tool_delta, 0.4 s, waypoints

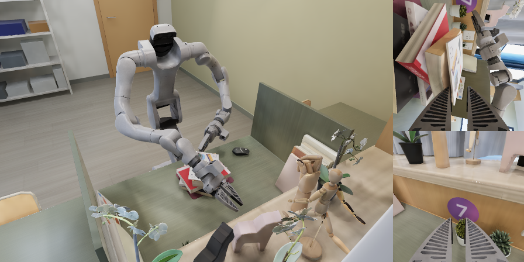R 171 811 636, 70 50 -51, -59 0 -81, 28. L 21 815 1007, -45 12 -89, 7 -98 -17, 35. Base. Camera 948, 0 56 83, 100 0 0

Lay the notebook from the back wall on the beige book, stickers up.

R500499500501500501502 L499519491500500500539 B500500500
